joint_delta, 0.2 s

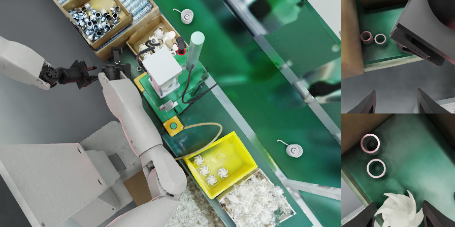R joints -48 -2 92 82 -91 -48 -47, 395 303 27, 21 31 -93, 81 -58 -1, 51. L joints 23 90 -89 -129 72 -10 -35, 299 342 71, 67 -12 -73, -18 -98 0, 45. Camera 397 -85 1117, 6 9 -99, 82 -58 -1

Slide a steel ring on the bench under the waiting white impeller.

R495507505489479492490459 L500500500500500500500501
